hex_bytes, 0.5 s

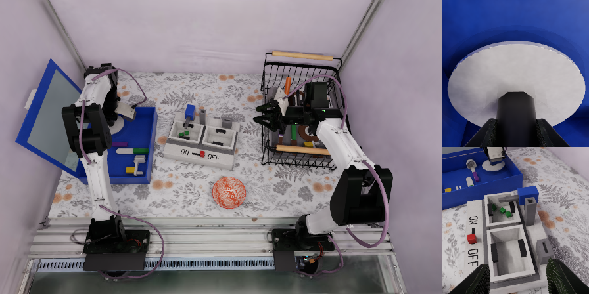R 152 689 517, -85 42 32, 36 1 93, 37. L -408 881 623, -27 96 -1, -1 -1 -100, 26. Camera 937, 3 87 50, 100 -4 0

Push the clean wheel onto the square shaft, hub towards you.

8008008008008008009849E2762517A29B3E744D69
